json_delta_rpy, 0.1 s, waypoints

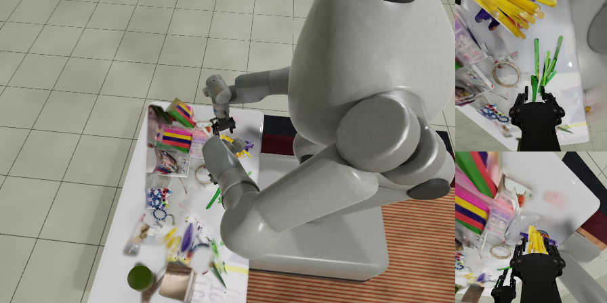R 299 -188 80, -7 -3 -100, -85 -52 7, 48. L 288 23 53, 2 -10 -99, -90 43 -6, 32. Camera 215 500 1100, 5 -51 -86, -99 -11 0

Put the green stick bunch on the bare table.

{"right": {"position": {"x": -0.2, "y": 0.2, "z": -0.4}, "rotation": {"roll": -0.1, "pitch": -0.2, "yaw": 0.0}, "grip": 0.70}, "left": {"position": {"x": -0.4, "y": -3.6, "z": -26.5}, "rotation": {"roll": 0.0, "pitch": 0.0, "yaw": 0.5}, "grip": 0.48}}
